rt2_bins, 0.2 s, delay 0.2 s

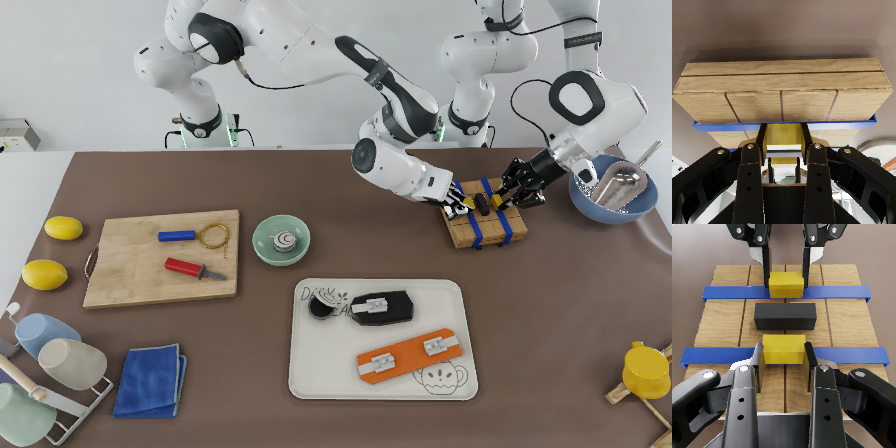R 403 300 66, -11 78 -62, 99 14 -1, 34. L 393 391 66, 7 -56 -82, 99 11 1, 34. Camera 1044 -44 891, -58 3 -81, 3 100 1

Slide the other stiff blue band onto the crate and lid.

0 128 123 130 128 128 128 255 125 135 128 126 127 129 254
